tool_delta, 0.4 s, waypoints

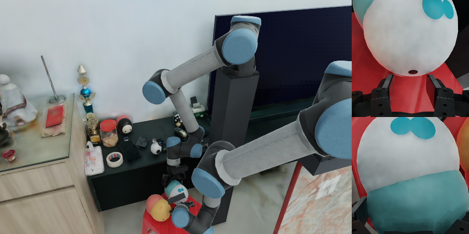R -10 1138 868, 2 94 -35, -85 -17 -50, 85. L 36 1157 758, 6 73 68, 93 -30 23, 38. Camera 1212, 0 59 81, 100 0 0

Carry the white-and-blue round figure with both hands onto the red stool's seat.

R502496508501502500499 L496498505500501501499
